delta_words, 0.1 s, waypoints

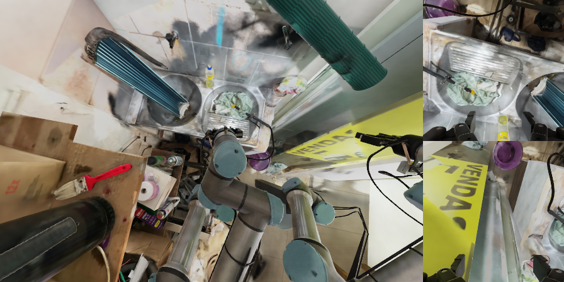R 644 566 110, 1 89 46, -100 -1 4, 88. L 44 590 139, 1 89 45, -100 3 -5, 64. Camera 975, -1 99 15, 100 1 0

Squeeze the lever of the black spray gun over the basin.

L right 65 down 74 away 40 tipnear 6 ccw 11 tipright 8 close 1
